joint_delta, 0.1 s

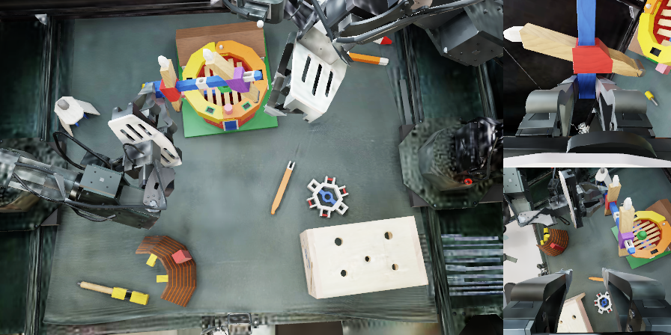R joints -8 -6 -23 7 89 19, 16 -69 413, -6 49 -87, 91 -33 -25, 36. L joints -18 8 16 65 102 132, 97 122 256, 95 7 -29, -25 -32 -91, 17. Camera -191 -26 901, 23 -2 -97, -5 -100 0

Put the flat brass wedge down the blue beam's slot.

R509452576489522467499 L537542491532511529483
